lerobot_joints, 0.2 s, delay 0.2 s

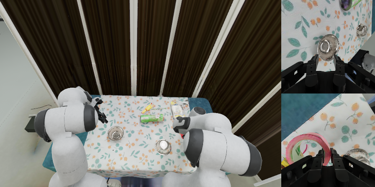R joints -25 -1 12 -152 1 151 68, 407 -349 113, 0 0 -100, -80 61 1, 15. L joints -4 16 22 -124 -35 109 16, 464 279 147, -22 -55 -80, -32 -74 59, 38. Camera -123 -19 1113, 69 3 -73, 7 -100 3
{"right_j1.pos": -25.2, "right_j2.pos": -1.3, "right_j3.pos": 12.0, "right_j4.pos": -152.5, "right_j5.pos": 0.9, "right_j6.pos": 151.1, "right_j7.pos": 67.9, "right_grip.pos": 17, "left_j1.pos": -4.3, "left_j2.pos": 15.8, "left_j3.pos": 21.5, "left_j4.pos": -124.2, "left_j5.pos": -35.2, "left_j6.pos": 109.2, "left_j7.pos": 16.4, "left_grip.pos": 45}

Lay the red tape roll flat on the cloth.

{"right_j1.pos": -25.2, "right_j2.pos": -1.6, "right_j3.pos": 12.0, "right_j4.pos": -152.5, "right_j5.pos": 1.0, "right_j6.pos": 150.8, "right_j7.pos": 67.8, "right_grip.pos": 0, "left_j1.pos": -4.2, "left_j2.pos": 14.4, "left_j3.pos": 21.9, "left_j4.pos": -123.9, "left_j5.pos": -34.0, "left_j6.pos": 107.6, "left_j7.pos": 15.3, "left_grip.pos": 45}
